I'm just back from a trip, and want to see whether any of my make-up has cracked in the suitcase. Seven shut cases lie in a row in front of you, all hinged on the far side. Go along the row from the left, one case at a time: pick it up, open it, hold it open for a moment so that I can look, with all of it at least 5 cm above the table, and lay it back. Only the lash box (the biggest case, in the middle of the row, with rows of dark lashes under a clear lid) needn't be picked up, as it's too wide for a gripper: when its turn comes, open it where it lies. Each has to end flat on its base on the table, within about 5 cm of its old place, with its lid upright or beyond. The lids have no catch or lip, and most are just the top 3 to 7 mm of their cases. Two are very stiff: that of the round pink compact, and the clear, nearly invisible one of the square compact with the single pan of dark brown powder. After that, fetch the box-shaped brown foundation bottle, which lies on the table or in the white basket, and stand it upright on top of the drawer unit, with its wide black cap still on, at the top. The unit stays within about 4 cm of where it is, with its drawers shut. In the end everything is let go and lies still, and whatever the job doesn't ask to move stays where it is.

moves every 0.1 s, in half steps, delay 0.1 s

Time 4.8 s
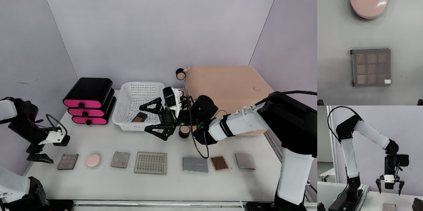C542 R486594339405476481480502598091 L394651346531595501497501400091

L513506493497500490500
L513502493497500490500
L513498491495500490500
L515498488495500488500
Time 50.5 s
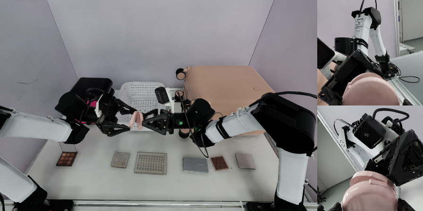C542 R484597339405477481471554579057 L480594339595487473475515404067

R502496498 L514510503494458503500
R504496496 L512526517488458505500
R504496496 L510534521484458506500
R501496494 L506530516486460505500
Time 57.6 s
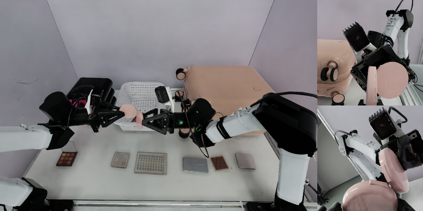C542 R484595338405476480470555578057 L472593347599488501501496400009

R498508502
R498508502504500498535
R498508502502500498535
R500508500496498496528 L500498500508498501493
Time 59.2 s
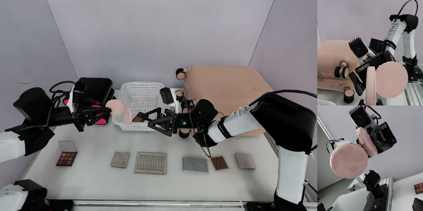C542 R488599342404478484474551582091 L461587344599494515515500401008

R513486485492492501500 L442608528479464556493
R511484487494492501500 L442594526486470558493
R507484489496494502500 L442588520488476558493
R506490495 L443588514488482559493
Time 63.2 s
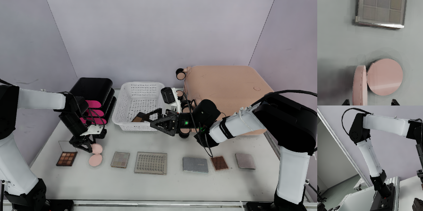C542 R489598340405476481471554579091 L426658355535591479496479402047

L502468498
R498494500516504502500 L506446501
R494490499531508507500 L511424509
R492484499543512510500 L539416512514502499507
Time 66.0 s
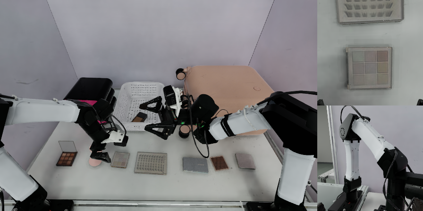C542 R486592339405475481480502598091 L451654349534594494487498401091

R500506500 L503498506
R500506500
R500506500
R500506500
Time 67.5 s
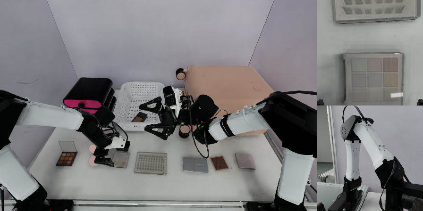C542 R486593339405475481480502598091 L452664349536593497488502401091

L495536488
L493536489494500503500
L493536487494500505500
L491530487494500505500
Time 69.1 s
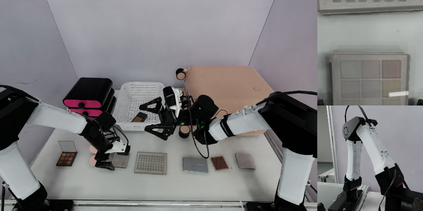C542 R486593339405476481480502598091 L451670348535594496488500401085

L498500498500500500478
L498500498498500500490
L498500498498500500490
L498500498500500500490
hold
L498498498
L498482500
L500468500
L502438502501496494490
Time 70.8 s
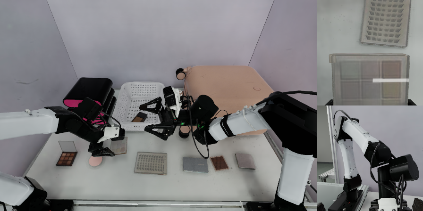C542 R486593339405476481480502598091 L454643348554583512506511401068

L537392510510478441490
L539386512514480436490
L542382514514484434490
L539382510515486432490
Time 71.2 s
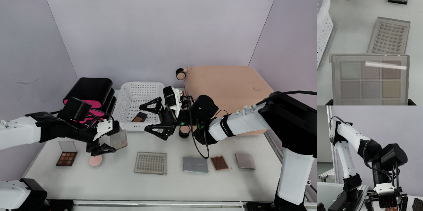C542 R486593339405476481480502598091 L456634346567572520519510402068

L539378506515490432490
L536374502517494430490
L536368496517498430490
L533366491519502430490
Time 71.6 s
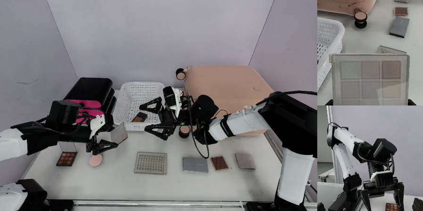C542 R486593339405476481480502598091 L459623345582550529530506405068

L533366485519504430490
L530360481519508432490
L532354477520512434490
L536350476520514438490
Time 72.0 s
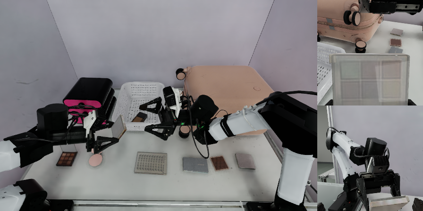C542 R486593339405476481480502598091 L462614343590529532533501405068

L536352476520516442490
L542370478521514448490
L546388481519514452490
L553420491516510462490
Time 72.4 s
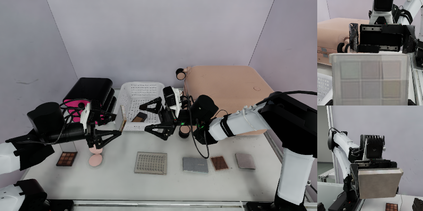C542 R486593339405476481480502598091 L469600339597505525525498403068

L554442501515504468490
L545456510515498472490
L537462512516494476490
L519454512516494478490
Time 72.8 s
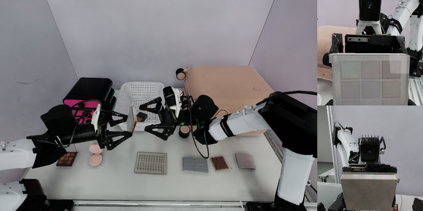C542 R486593339405476481480502598091 L478600338598499519519495402068

L515452511516494478490
L515454509516494478490
L515458507514494481490
L515464507512496483490
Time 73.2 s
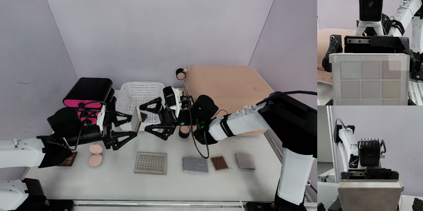C542 R486593339405476481480502598091 L480600339598496520520496402068

L511462507512494483490
L509460509512496483490
L511464507513496485490
L509464507513496485490
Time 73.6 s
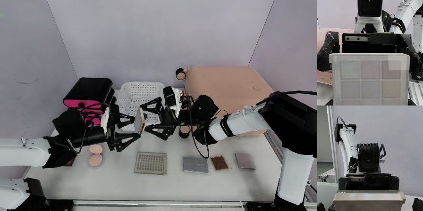C542 R486593339405476481480502598091 L483602339598496520520496402068

L509462505513496485490
L508460503513496485490
L504458504513496485490
L503456506513496485490
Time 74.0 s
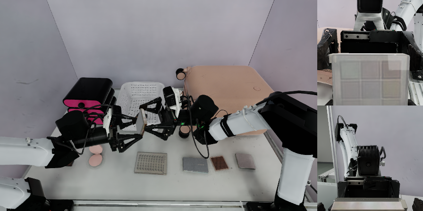C542 R486593339405476481480502598091 L484604339598496521520496402068

L501456506513496485490
L501458506513496485490
L501458506513496485490
L500460504511498487490
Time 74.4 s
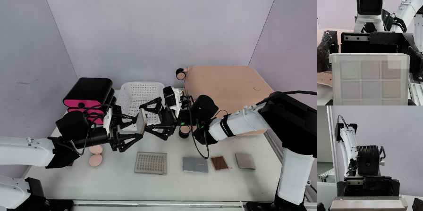C542 R486593339405476481480502598091 L485603339598494521521497402068

L500466502509498489490
L500474502505500491490
L500480502504500496490
L500486502
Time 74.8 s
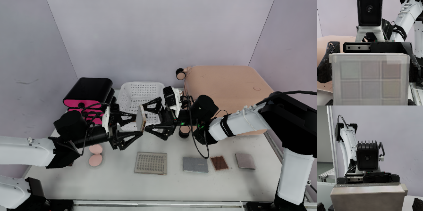C542 R486593339405476481480502598091 L484600339597490522522499402068

L502492502
L502492502
L500492502
L500496502
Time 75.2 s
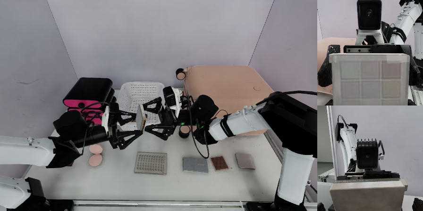C542 R486593339405476481480502598091 L485599339597488522522500402068

hold
hold
hold
hold
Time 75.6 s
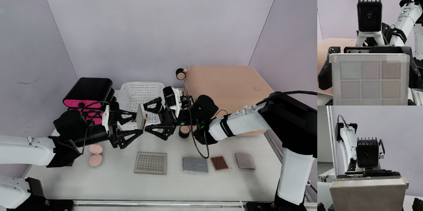C542 R486593339405476481480502598091 L485598340597488522522500402068

hold
hold
L500496498
hold
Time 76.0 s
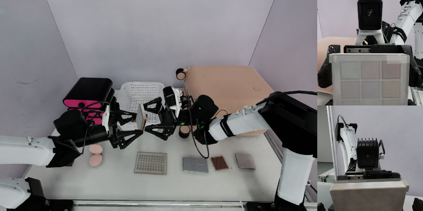C542 R486593339405476481480502598091 L485599340597489522522500402068

hold
hold
hold
R500500500500500500463
R500498500500500500463
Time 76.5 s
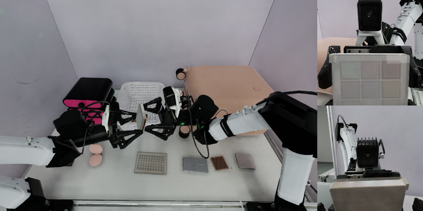C542 R486593339405476481480502598085 L485598340597489522522500402068

R500500500500500500476
R500500502500500500487
R500500502500500500487
R500500502500500500487
L500500498502500500508
hold
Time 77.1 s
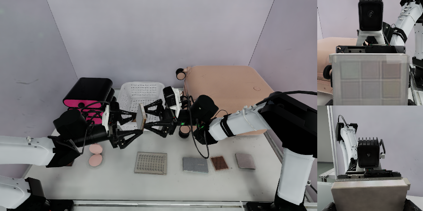C542 R486593339405476481480502598068 L485598340597489522522500402068

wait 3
L496500498500506498500
L494500499498512498500
L491498495496524498500
L489498491494534497500
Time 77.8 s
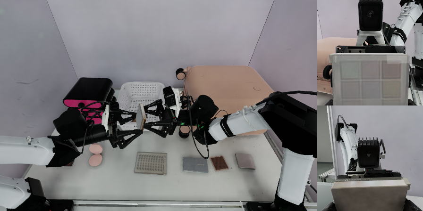C542 R486593339405476481480502598068 L484598340597489522522500402068

L487498489492544497500
R501500494 L484498485490548497500
R501500494 L483498488490548497500
R502500496 L483498490490546497500
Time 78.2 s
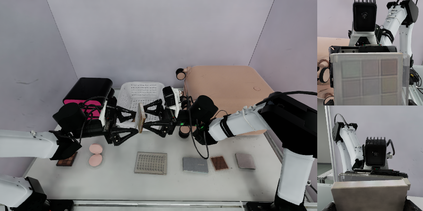C542 R486593339405475483482502598068 L483598340599489506506496400069

R500500496 L485498489492538497500
R500500496 L487500491494532499500
R500500496 L495500492500506500515
L504500496504484500515
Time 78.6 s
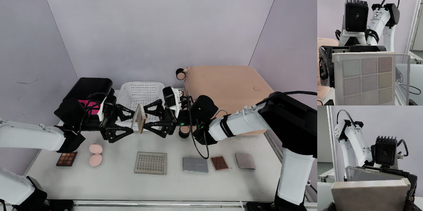C542 R486593339405476480479502598068 L481597339598487487486492401072

R498498502 L512504501506464501516
R497496508498506500490 L515514507504452504505
R497496508496506502490 L510538517499442510500
R497496510496506502490 L503554530495436515500
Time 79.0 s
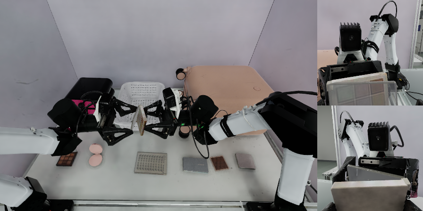C542 R486594337405476478477501597068 L482590336598481495495501400089

R497496510498506502490 L490558537496432517500
R499496510498506502490 L480554538498430516500
R499496508 L474552541498428516500
R499498506 L472552541500428516500
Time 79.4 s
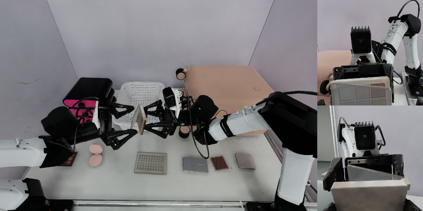C542 R486593338405476479478502598068 L481589336596480519520505402089

R498498502 L472554543498428518490
L470558545498428518490
L469556547498440520488
L465554548498452518494
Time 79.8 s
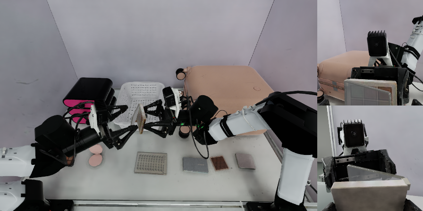C542 R486593339405476481480503598068 L479587337588478543545507411078

L455548551496470519490
L452544545494484517493
L458546538492492517500
L471552527488510517487
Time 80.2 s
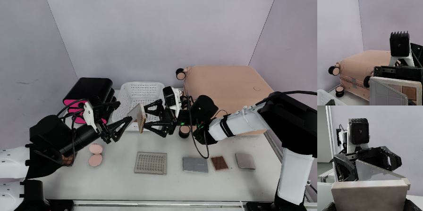C542 R486593340405476482481503598068 L472585343580477555558509419068

R500498496 L487560513484528518488
R500498496 L495564509480544518476
R500498496 L500558502477554514483
R502500496 L511554491477562512473
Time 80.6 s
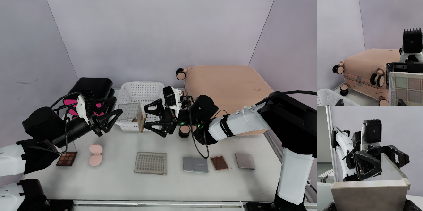C542 R486593340405475482481503598068 L467586348583479552555510417050

R502500496 L521546488475566509484
R502500496 L524528478478566504477
L523512472482564500486
L517504470488548497491
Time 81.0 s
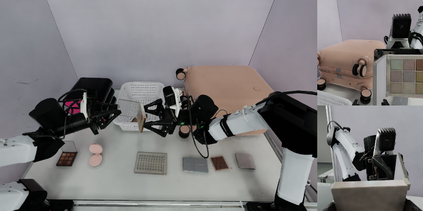C542 R486593340405475482481502598068 L467592350594488532532503405019

L512504477492532499500
L507508487492528499490
L502510502490528501490
L503514510488522501500
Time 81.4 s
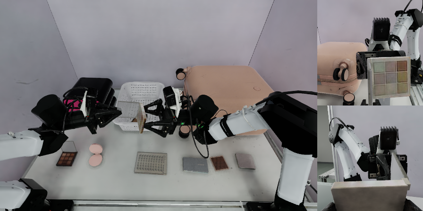C542 R486593339405475481480502598068 L469591346598487512513501401004

L502514504494516503500
L502514498496508502500
L502514498496504502500
L502514500496504502498
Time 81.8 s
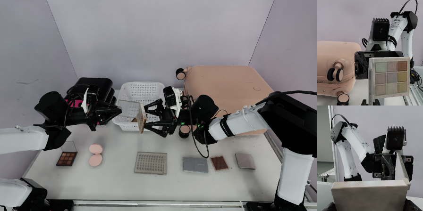C542 R486593339405475480479501598068 L469591348599487506505497400003

L502514500
L502514500
L502512500
L502512498
L502510498
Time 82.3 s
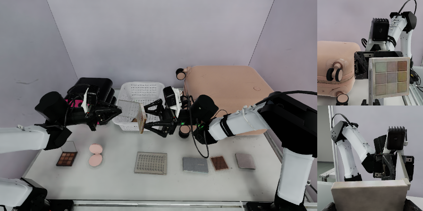C542 R486593339405476480479501598068 L469592348599487505504496400003

L502512498
L502510500
L502510500
L502510500
L502510500
L500510500
L500510500
L500510500
L502508500
L500508500
L500508500
L500508500
L500508500
L500506498
L500506498
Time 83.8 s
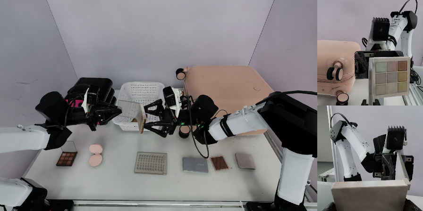C542 R486593339405476481480502598068 L469592348599487505505496400003

L500504498
hold
R500496498
R500496498
R500496498
R500496498
R500496498500500500524
